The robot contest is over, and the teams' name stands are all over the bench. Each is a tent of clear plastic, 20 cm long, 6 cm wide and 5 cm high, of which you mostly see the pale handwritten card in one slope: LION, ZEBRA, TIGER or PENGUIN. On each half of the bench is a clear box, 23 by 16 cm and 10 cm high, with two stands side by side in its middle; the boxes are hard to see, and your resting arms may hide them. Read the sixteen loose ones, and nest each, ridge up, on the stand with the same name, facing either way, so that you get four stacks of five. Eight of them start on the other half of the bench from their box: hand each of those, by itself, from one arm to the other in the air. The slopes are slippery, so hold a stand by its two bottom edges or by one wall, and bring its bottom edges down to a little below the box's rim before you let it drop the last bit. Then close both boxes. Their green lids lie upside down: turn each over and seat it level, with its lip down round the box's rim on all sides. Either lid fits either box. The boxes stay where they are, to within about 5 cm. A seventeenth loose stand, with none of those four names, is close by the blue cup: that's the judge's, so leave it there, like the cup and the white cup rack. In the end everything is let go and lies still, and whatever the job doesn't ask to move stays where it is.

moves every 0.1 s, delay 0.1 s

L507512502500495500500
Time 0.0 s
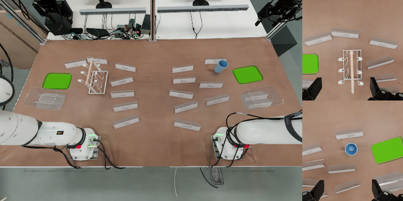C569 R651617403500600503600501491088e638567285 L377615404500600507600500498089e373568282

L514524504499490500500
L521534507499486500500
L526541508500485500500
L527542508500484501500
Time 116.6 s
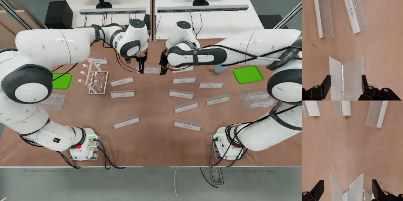C569 R512684378478597499502500400088e611578301 L481682379498600502500498600061e396579300

R492512508500502498500 L516506503497500498490
R493511508500502498500 L514505503497500498490
R493511507500502497500 L513505503497500498490
R493510506500502498500 L513505503497500498490
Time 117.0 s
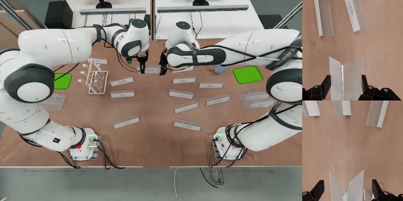C569 R512684379478598500501500400088e610578302 L482683379498600502500498600061e397580301

R494507505 L512505502498500498490
R497503503 L510504501
L505502501
R502497500
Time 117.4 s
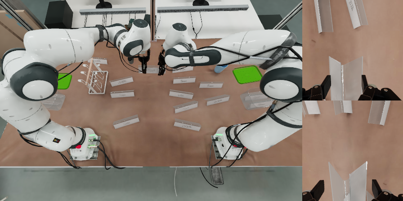C569 R510687380479598500500500400088e608580305 L485684380499600500500500600061e398582304

R503497498 L498497500
R503498497 L497497499
R503498496 L497498499
R503498497 L496498499
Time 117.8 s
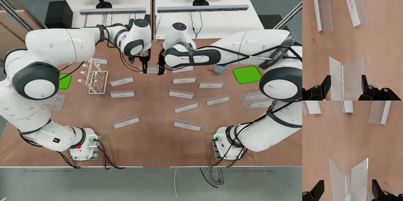C569 R510687381479598500500500400088e608581305 L486684380500600500500500600061e399583304

R503498497 L496499499
R503498498 L497499498
R502498498 L497499498
R502498498 L498499498
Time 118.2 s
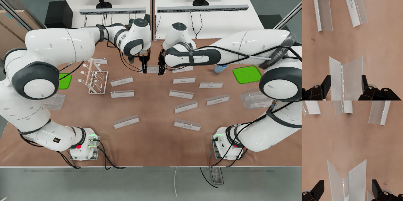C569 R510687380479598500500500400088e608581305 L486684380500600500500500600061e398583305

R502498498 L497499498
R502499498 L497499498
R502500498 L497500498
R502501498 L498501499
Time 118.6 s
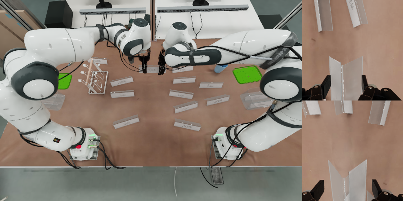C569 R510686380479598500500500400088e608580304 L486684380500600500500500600061e398582304

R502501498
R502501498
hold
hold
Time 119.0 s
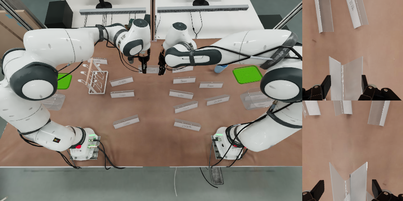C569 R510687380480598500500500400088e609580304 L485684379499600500500500600061e398582304

hold
hold
hold
R499500502500500500460
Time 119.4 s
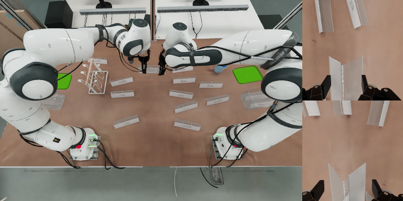C569 R511687379480598500500500400088e609580304 L485684379499600500500500600061e398582304

R499500502500500500460
R499500502500500500460
R499500502500500500460
R499501501500500500460
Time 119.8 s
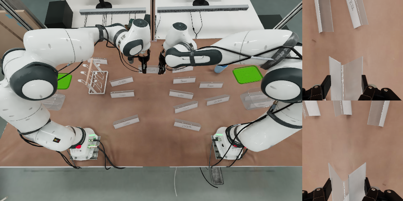C569 R511686380480598500500500400061e609580304 L485684379499600500500500600061e398582304

R499501501500500500460
R499501501500500500460
hold
hold
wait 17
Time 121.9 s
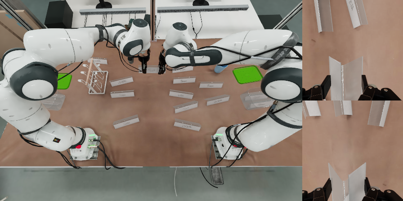C569 R511687380480598500500500400061e609580304 L485684380500600500500500600061e398582304

L501500499499500500529
L501500499499500500529
L501499499499500500529
L501499499499500500523
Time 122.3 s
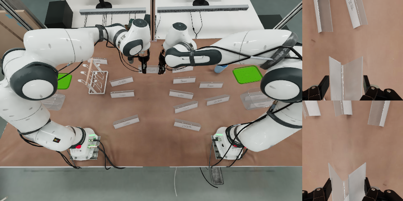C569 R511687380480598500500500400061e609580304 L485684380500600500500500600073e398582304

R499498501 L502499498499500500509
R499497501 L502499498
R500497501 L501500498
R500498500
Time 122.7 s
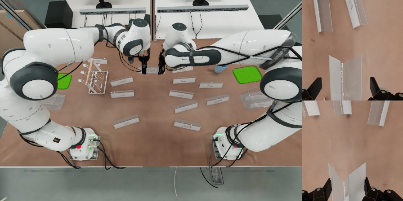C569 R510687380480598500500500400061e608580304 L485684380500600500500500600089e398582304

hold
hold
hold
hold
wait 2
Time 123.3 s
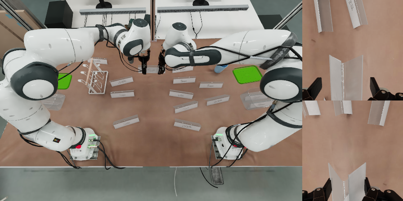C569 R510687380480598500500500400061e608580304 L485684380499600500500500600089e398582304

L493488499
L485477499
R516499500 L476471495500502500500
R531499500 L469467490501503500500
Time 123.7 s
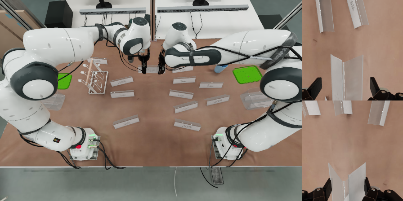C569 R510687380480598500500500400061e609580304 L485682380500600498500502600089e398582303

R544499499 L465468485502504500500
R556499498 L467477480502508500500
R560497496 L470486477502513501500
R559496494 L474493476501515501500
